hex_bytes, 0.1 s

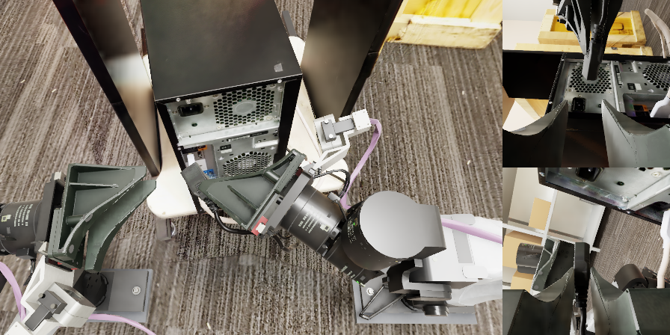R -40 382 159, -80 -2 61, 19 94 29, 15. L -126 377 157, 99 -4 11, 4 100 -3, 34. Camera 895, 1 90 43, 100 -1 0

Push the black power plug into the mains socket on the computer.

81780285C7D38B78BFFFF7567C98027F178B8089B2
